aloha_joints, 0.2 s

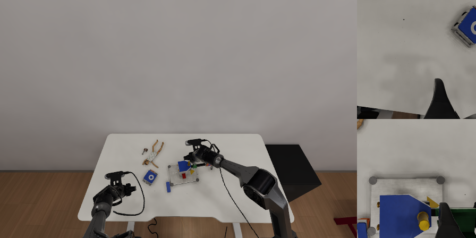R joints 42 121 -92 -20 42 44, 406 0 180, 40 10 -91, 19 -98 -2, 28. L joints 22 67 -23 -21 27 28, 222 361 185, 40 0 -91, 16 -98 7, 39. Camera -49 76 1019, 67 2 -75, 1 -100 -2
[0.390, 1.171, -0.404, -0.365, 0.469, 0.492, 0.39, 0.736, 2.120, -1.598, -0.357, 0.724, 0.760, 0.28]

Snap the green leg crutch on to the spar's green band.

[0.390, 1.171, -0.404, -0.365, 0.469, 0.492, 0.39, 0.729, 2.130, -1.623, -0.350, 0.736, 0.754, 0.00]
